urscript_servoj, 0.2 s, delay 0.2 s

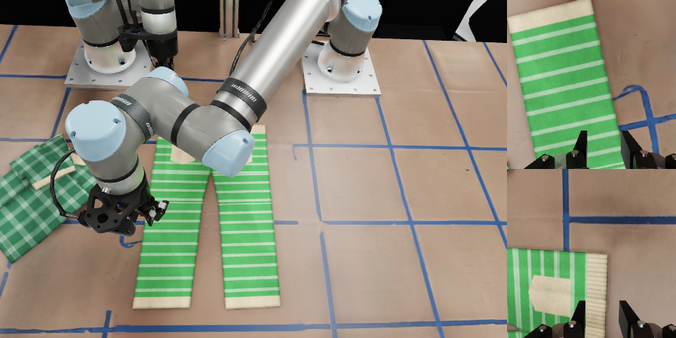R joints 116 -117 153 -142 -98 115, 224 -159 107, 31 0 -95, -95 0 -31, 32. L joints -125 -136 -59 -73 92 -22, 583 -178 110, 5 1 -100, -22 -97 -1, 32. Camera 860 6 810, -50 7 -86, 3 100 7
servoj([2.0273, -2.0446, 2.6685, -2.4870, -1.7165, 2.0002]) # right
rq_move(162) # right
servoj([-2.1751, -2.3734, -1.0312, -1.2700, 1.6065, -0.3786]) # left
rq_move(162) # left

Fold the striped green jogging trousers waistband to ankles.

rq_move(161) # right
servoj([-2.1533, -2.5370, -0.7924, -1.3833, 1.5766, -0.5777]) # left
rq_move(161) # left
